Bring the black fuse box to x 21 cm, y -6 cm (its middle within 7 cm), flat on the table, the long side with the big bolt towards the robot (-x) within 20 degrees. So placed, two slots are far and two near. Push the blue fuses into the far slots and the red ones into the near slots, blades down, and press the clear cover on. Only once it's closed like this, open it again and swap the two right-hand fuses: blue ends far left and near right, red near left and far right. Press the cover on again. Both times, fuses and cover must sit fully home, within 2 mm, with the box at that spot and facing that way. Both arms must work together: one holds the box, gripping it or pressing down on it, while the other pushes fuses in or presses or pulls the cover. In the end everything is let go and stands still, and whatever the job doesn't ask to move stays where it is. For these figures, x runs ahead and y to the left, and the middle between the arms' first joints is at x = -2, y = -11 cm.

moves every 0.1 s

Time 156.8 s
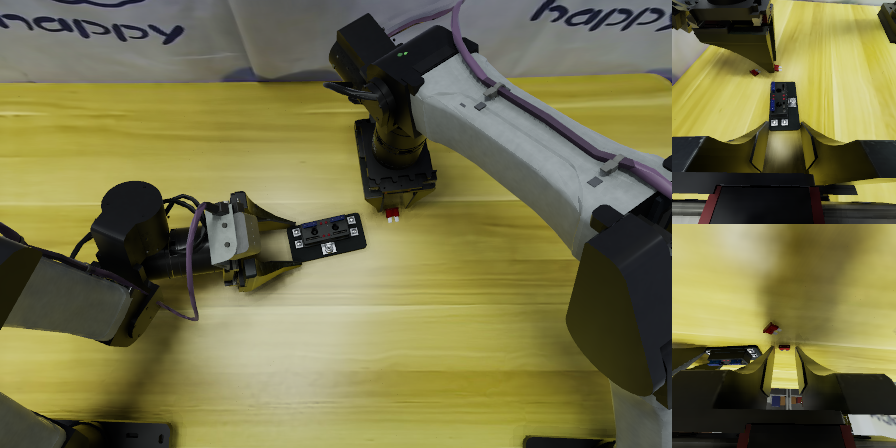C577 R516656295499600498599502512032 L486654280595524517518501402050

R497494504 L499502500
R498495502 L499502500
R499496501 L499502500
R499497501 L499502499
R500497501 L499502500
R500497501 L499502500
R500497501 L499502500
R500497501 L499502499
R500497501 L499502499
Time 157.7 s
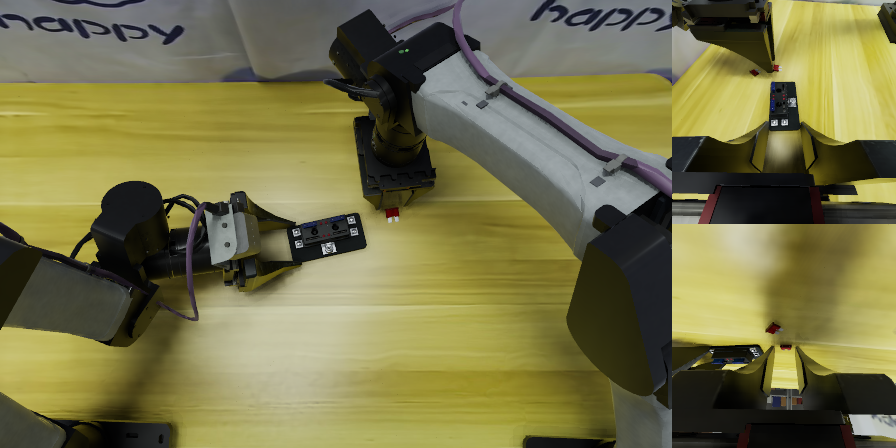C577 R516655295498600499599503511032 L486654280595524517518501402050

R500497501 L499502500
L499502500
L499502500
L499502500
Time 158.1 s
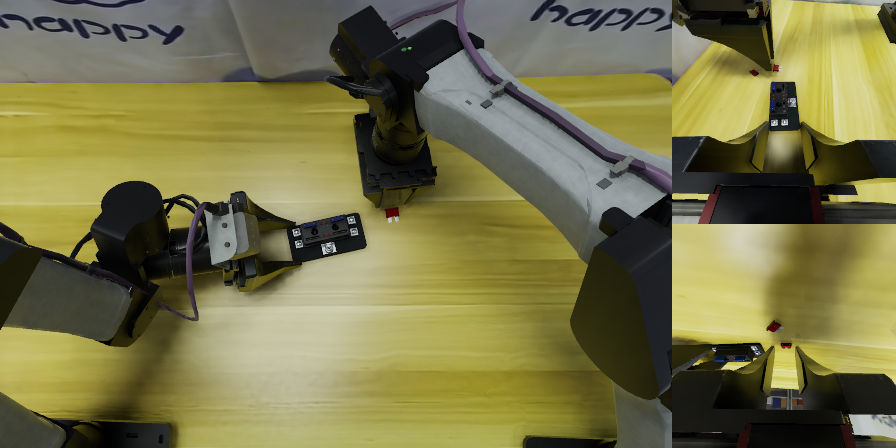C577 R515654296497600500599503511032 L486654280595524517518501402050

L499502500
L499502499
L499502500
R501505498499500499500 L499502499
R502508497498500498500 L499502500
R502508497 L499502499
R502511497498500498500 L499502499
R503513496497500497500 L499502499
R503515495496500497500 L499502500
R504517494496500497500 L499502500
R504518494496500496500 L499502500
R504519494495500496500 L499502500
R504518494495500496500 L499502500
R504518494495500496500 L499502499
R504518494495500496500 L499502500
R504518494495500496500 L499502500
R504518494495500496500 L499502500
R504516495496500497500 L499502500
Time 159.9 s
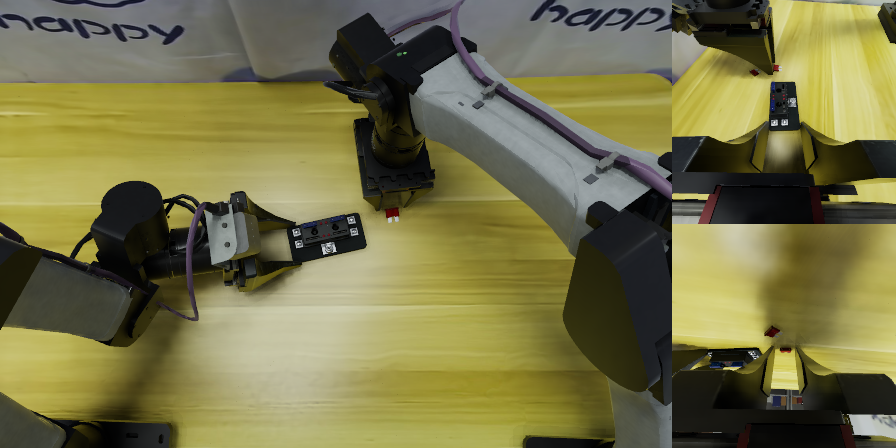C577 R516657295498600498599502511032 L486654280595524517518501402050

R502509497498500498500 L499502499
R502506497 L499502500
R502506497 L499502500
R502506497498500498475 L499502500
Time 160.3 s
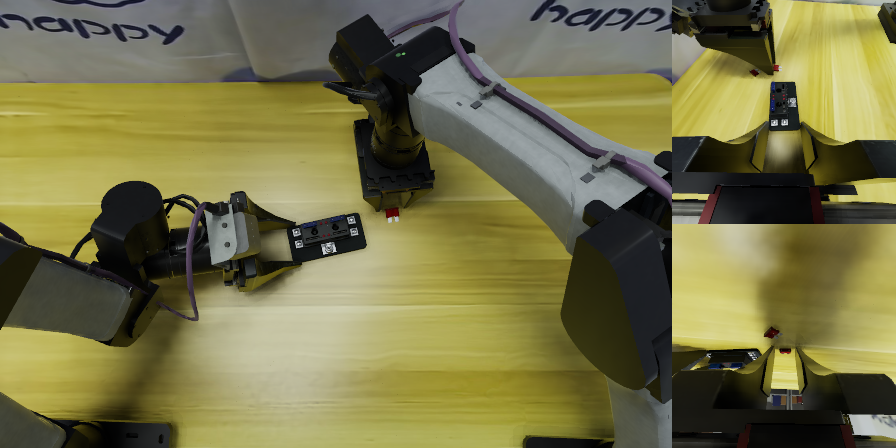C577 R516657295499600497599502511028 L486654280595524517518501402050

R502506497498500498475 L499502499
R501506497499500499485 L499502499
R500506498499499499491 L499502500
R500506498499499499491 L499502500
R500506498499500499491 L499502500
R501505498 L499502499
R501506498 L499502500
R501506498 L499502500
R500506498 L499502500
R500506498 L499502500
R500506498 L499502500
R500506498 L499502500
R500506498 L499502500
R497483503504500503490 L499502500
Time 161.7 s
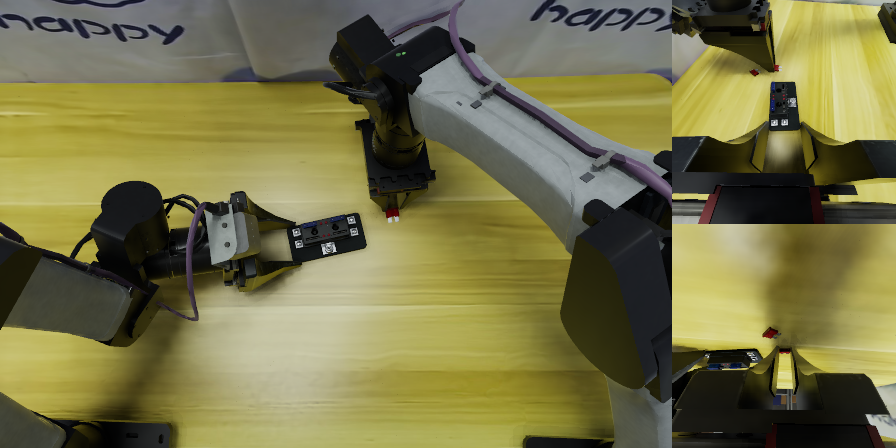C577 R516657295499600497599501511018 L486654280595524517518501402050

R493459509510500507490 L499502500
R490445515517499509490 L499502499
R486431522523498512490 L499502500
R486437532529498512490 L499502500
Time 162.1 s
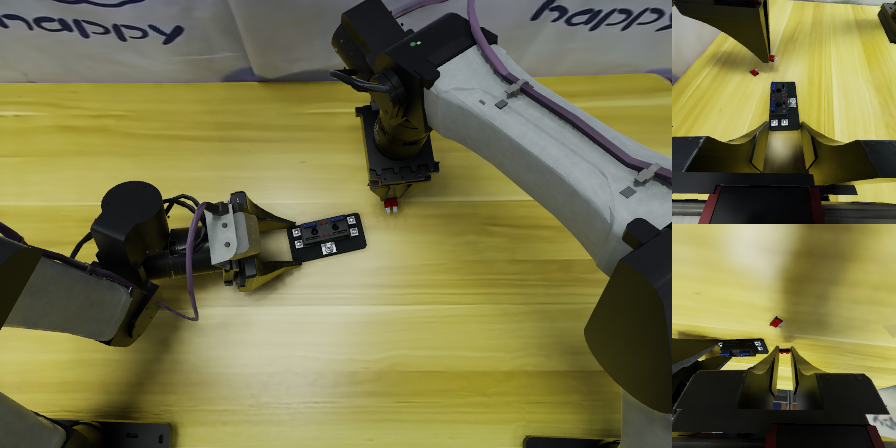C577 R514648298493600507599506511018 L486654280595524517518501402050

R487453540532498510490 L499502500
R490471544533498506490 L499502500
R490478548534498504490 L499502499
R488473552537499504490 L499502499
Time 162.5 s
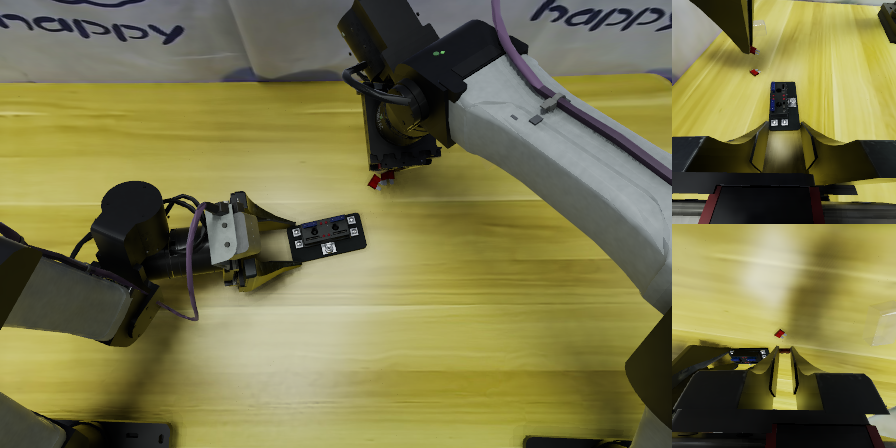C577 R514647306490596527599507512018 L486654280595524517518501402050

R486463555540499505490 L499502500
R485452555542500506490 L499502500
R486446555543501507490 L499502500
R489441553543503507490 L499502500
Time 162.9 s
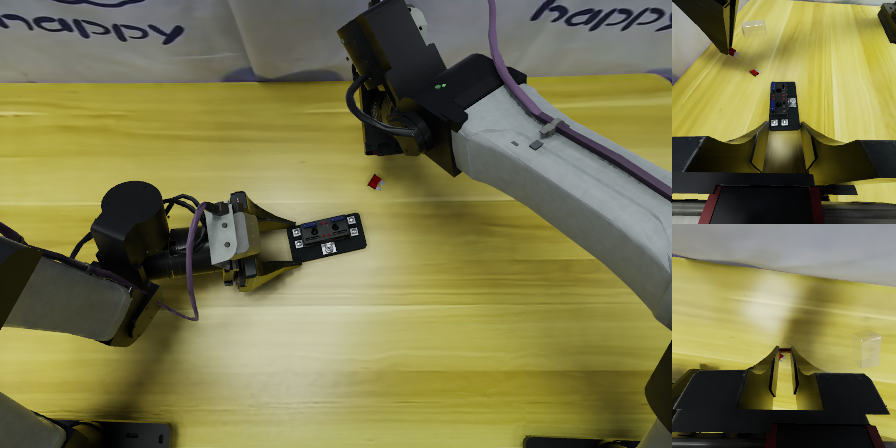C577 R513646317489585552599504513018 L486654280595524517518501402050

R490437550543504507490 L499502500
R492432546542506508490 L499502499
R492436536535504507490 L499502500
R493433534535505508490 L499502500
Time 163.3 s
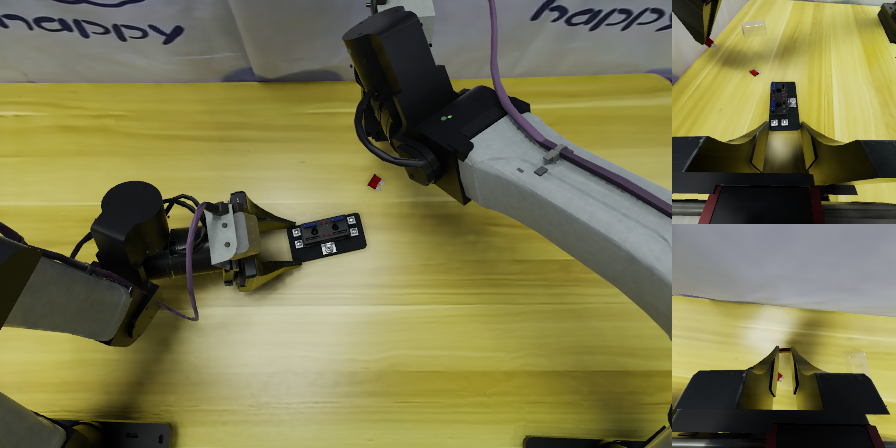C577 R513641325490569572599503511018 L486654280595524517518501402050

R495429530536507508490 L499502500
R497426527539508509490 L499502499
R496430521533507508490 L499502500
R496426517534507510490 L499502500
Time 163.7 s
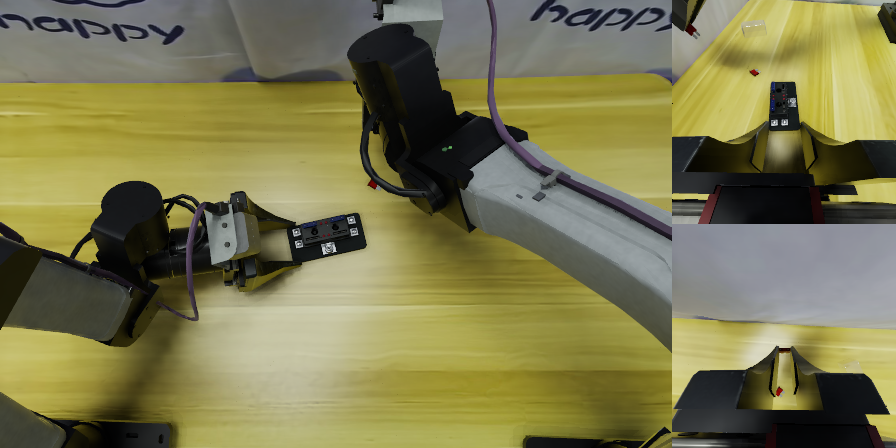C577 R513636329493553585600503507018 L486654280595524517518501402050

R497422513536509511490 L499502500
R497422501538510513490 L499502499
R496427501532508512490 L499502499
R496426496533509514490 L499502500
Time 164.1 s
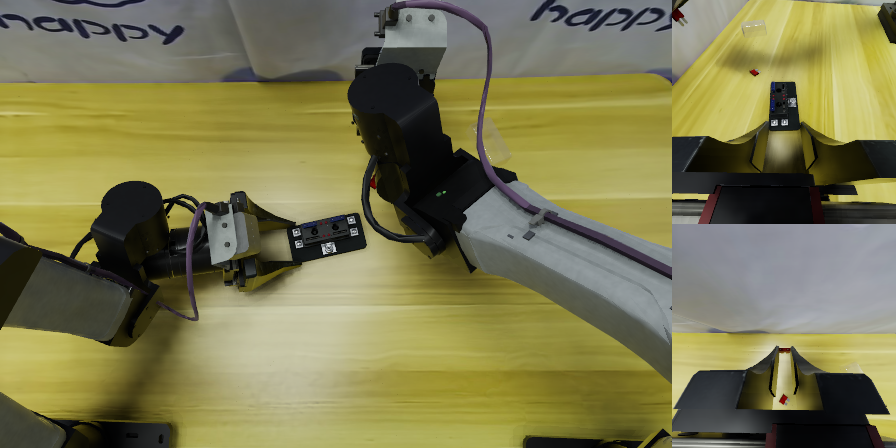C577 R512630328496535594600505503018 L486654280595524517518501402050

R492430487531508515490 L499502500
R489438473530507515490 L499502500
R484443466528505515490 L499502500
R483449466524503514490 L499502500
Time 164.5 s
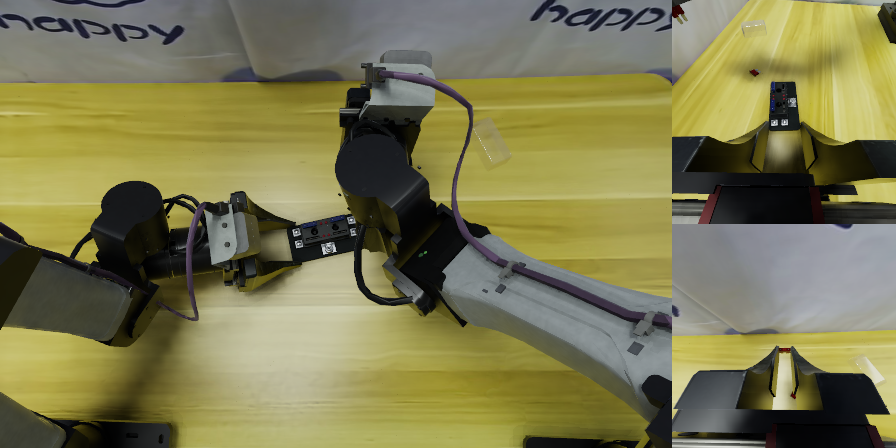C577 R506628319495518598600509503018 L486654280595524517518501402050

R485454468520502513490 L499502500
R485461469516501512490 L499502499
R490464476514502511490 L499502500
R490470475512501510490 L499502500
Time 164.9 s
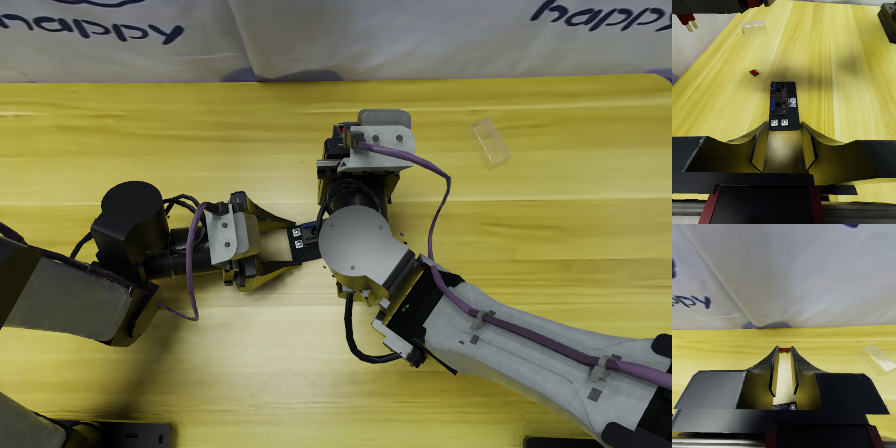C577 R500626309492510599599513507018 L486654280595524517518501402050

R490477472510500508490 L499502500
R487485465508498507490 L499502499
R489486472507499506490 L499502500
R491490472506499505490 L499502499
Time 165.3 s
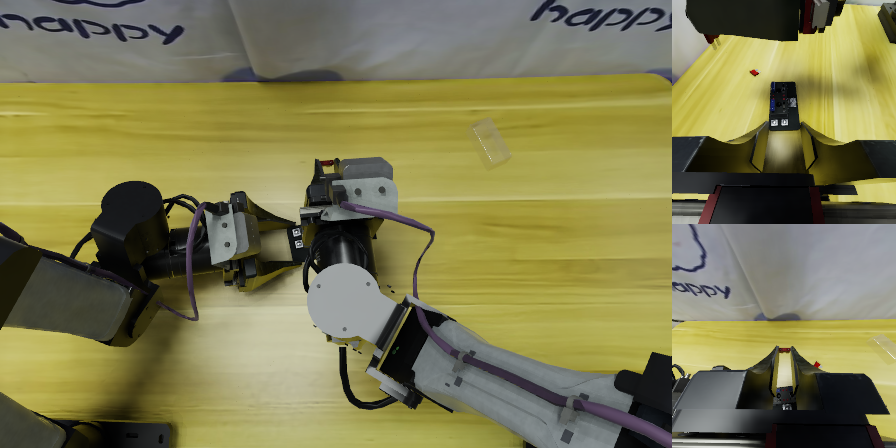C577 R495627299487507599598514512018 L486654280595524517518501402050

R493494471506499504490 L499502499
R492499466505498504490 L499502500
R493498472505498504490 L499502500
R496494481505499504490 L499502500
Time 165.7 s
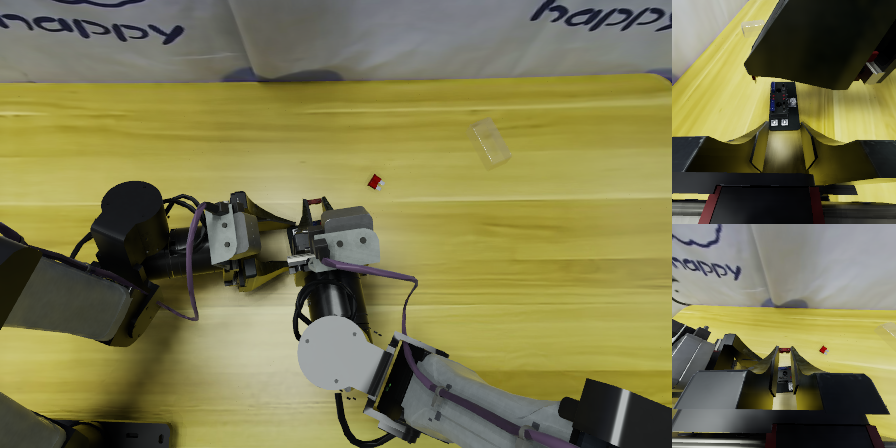C577 R491633289481507598598510518018 L486654280595524517518501402050

R499492490504501504490 L499502500
R499492491504501503490 L499502500
R498495491503500502490 L499502499
R498498491503500502490 L499502499
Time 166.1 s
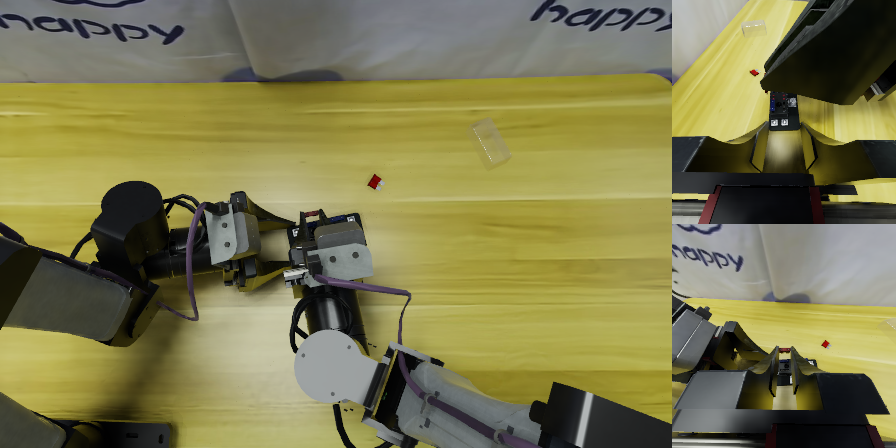C577 R490637286480508598598508520018 L486654280595524517518501402050

R498500492502500501490 L499502500
R498500492502500501490 L499502500
R499494494503501502490 L499502500
R499493495503501502490 L499502500
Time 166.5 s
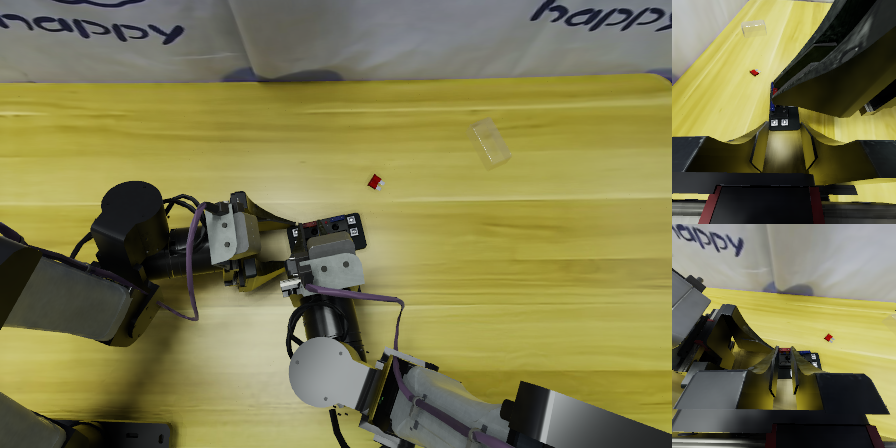C577 R489641284478510597598504521018 L486654280595524517518501402050

R499493495503501502490 L499502499
R499493495503501503490 L499502499
R499490496503501503490 L499502499
R499489496503501504490 L499502500
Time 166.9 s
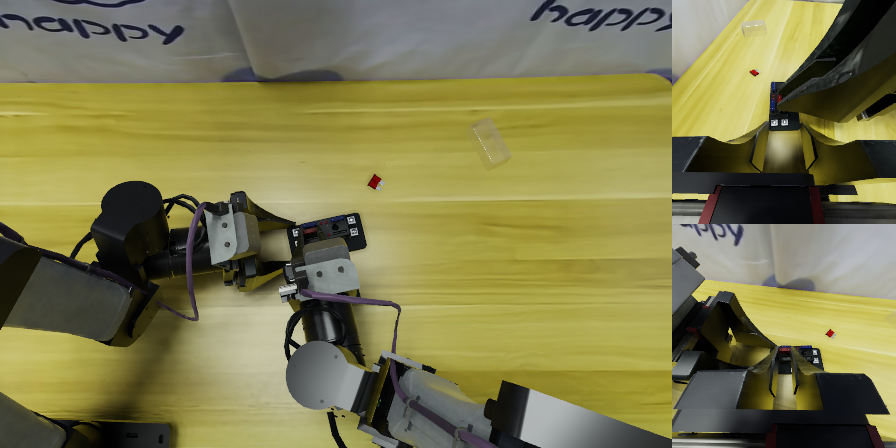C577 R489644283478512597597502522018 L486654280595524517518501402050

R499489496503501504490 L499502500
R499491496503501503490 L499502500
R499493495503500502490 L499502500
R499493495503500502490 L499502500
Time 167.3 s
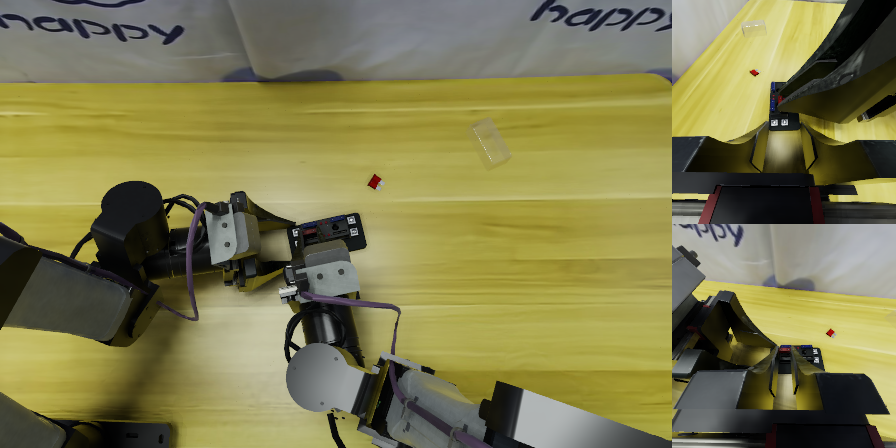C577 R489644283478511597598503522018 L486654280595524517518501402050

R499493495 L499502500
R499493496 L499502500
R499493496 L499502499
R499493496 L499502499
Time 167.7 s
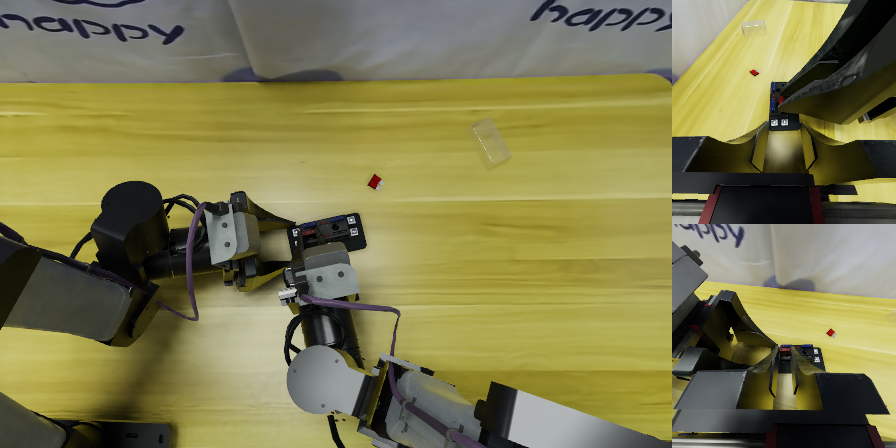C577 R489644282478510597598502522018 L486654280595524517518501402050

R500493497 L499502500
R500493499 L499502500
R500493500 L499502500
R500494501 L499502500
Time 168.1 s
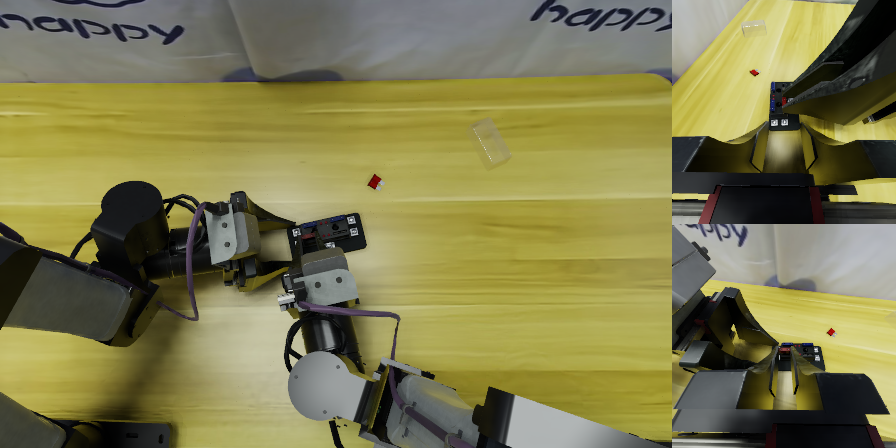C577 R488644281477510597597501523018 L486654280595524517518501402050

R500494501 L499502500
R500494501 L499502499
R500495501 L499502500
R500496501 L499502499
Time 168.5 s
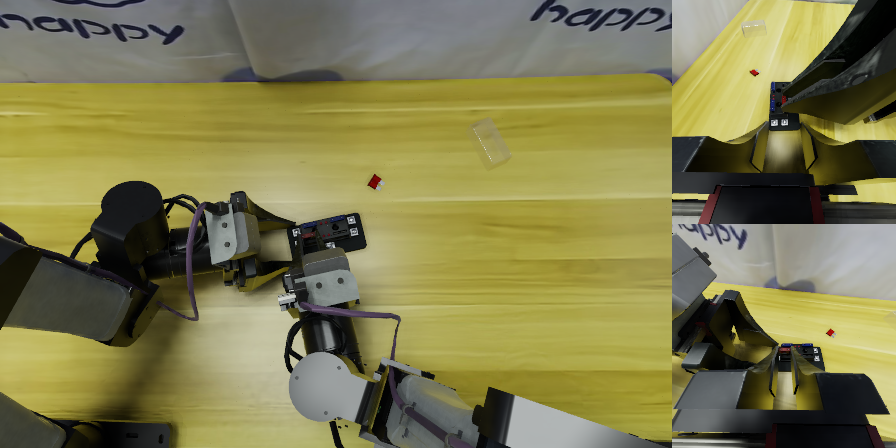C577 R489644281478509597597502522018 L486654280595524517518501402050

R500496501 L499502500
R500497501 L499502500
R500497500 L499502500
R500497500 L499502499
R500497501 L499502499
R499497501 L499502499
R499497501 L499502500
R499497501 L499502500
R500498500 L499502500
R500498500 L499502500
L499502499
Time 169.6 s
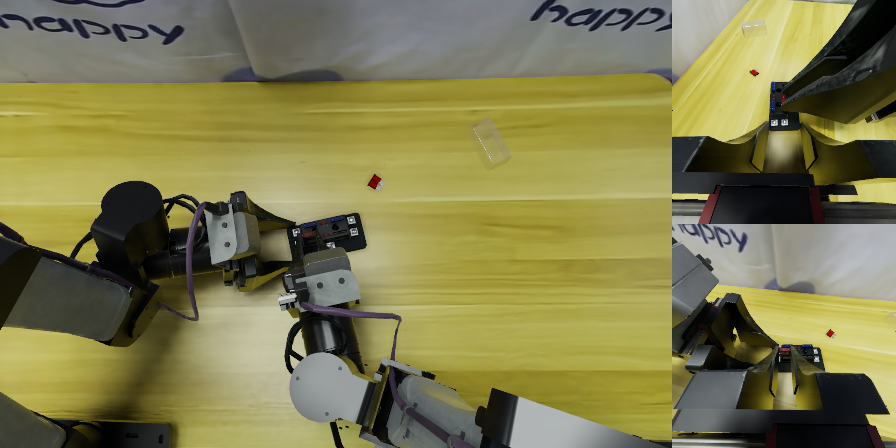C577 R489643281478509597597503522018 L486654280595524517518501402050

L499502500
L499502500
L499502500
R502502501 L499502499
R504502502499501499490 L499502500
R503502502 L499502500
L499502500
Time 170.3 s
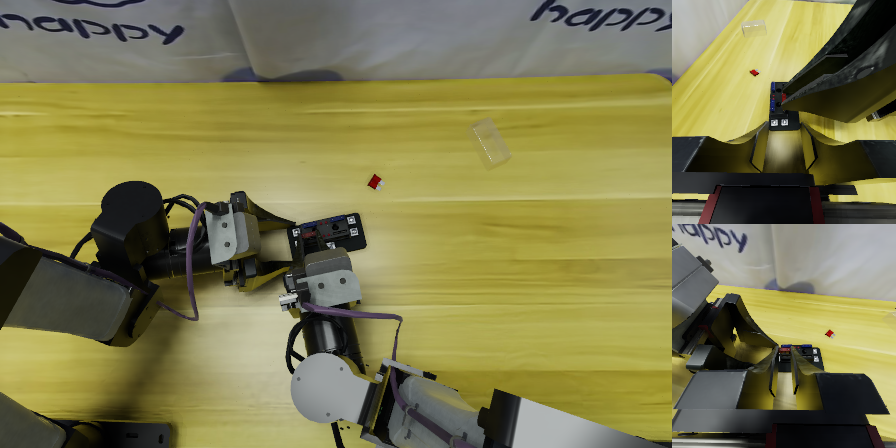C577 R489643281478509597597503522018 L486654280595524517518501402050

R501502501 L499502500
R501503501 L499502500
R501503501 L499502499
R501503501 L499502499
R501503501 L499502499
